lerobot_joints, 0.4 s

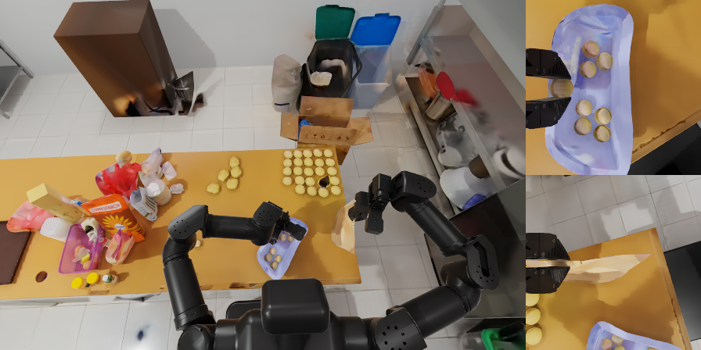R joints -93 -73 84 -102 -9 -42 102, 393 -312 240, 0 0 -100, 27 96 0, 9. L joints 87 156 79 -116 10 59 -72, 363 5 100, 0 0 -100, -83 56 0, 26. Camera 53 54 1228, 49 0 -87, -4 -100 -2
{"right_j1.pos": -93.0, "right_j2.pos": -73.0, "right_j3.pos": 84.3, "right_j4.pos": -101.9, "right_j5.pos": -9.3, "right_j6.pos": -42.2, "right_j7.pos": 101.8, "right_grip.pos": 8, "left_j1.pos": 87.0, "left_j2.pos": 156.3, "left_j3.pos": 78.8, "left_j4.pos": -115.8, "left_j5.pos": 10.4, "left_j6.pos": 58.7, "left_j7.pos": -72.3, "left_grip.pos": 24}

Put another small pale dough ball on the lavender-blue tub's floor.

{"right_j1.pos": -93.0, "right_j2.pos": -73.0, "right_j3.pos": 84.3, "right_j4.pos": -101.9, "right_j5.pos": -9.3, "right_j6.pos": -42.2, "right_j7.pos": 101.8, "right_grip.pos": 0, "left_j1.pos": 88.8, "left_j2.pos": 166.0, "left_j3.pos": 80.7, "left_j4.pos": -111.4, "left_j5.pos": 11.2, "left_j6.pos": 64.2, "left_j7.pos": -72.1, "left_grip.pos": 18}
